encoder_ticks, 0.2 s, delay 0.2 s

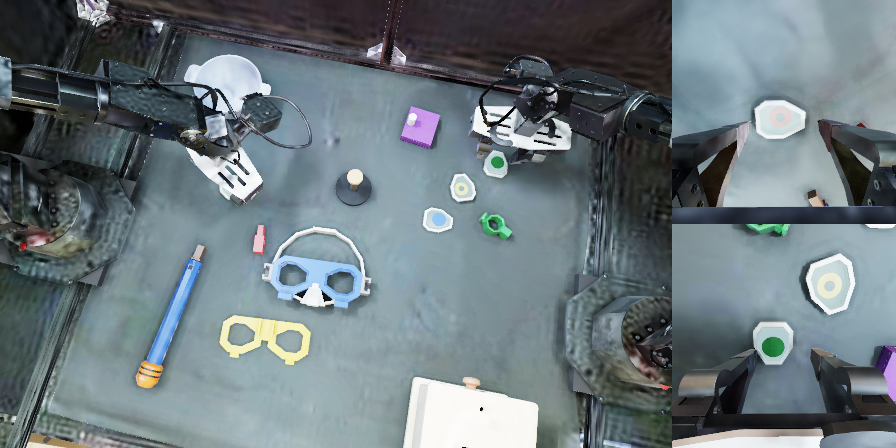R joints -49 11 26 1 49 41, 267 -223 38, 3 3 -100, 0 100 3, 49. L joints 26 0 42 0 45 -32, 121 212 36, 2 -4 -100, -55 -83 2, 60. Camera -101 -10 727, 26 5 -96, 21 -98 1
1490,2173,2346,2058,2609,2517,49,2346,2043,2530,2048,2563,1686,60

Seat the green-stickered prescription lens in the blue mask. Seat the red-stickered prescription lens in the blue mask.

1483,2175,2352,2053,2609,2517,50,2346,2043,2530,2048,2563,1686,60
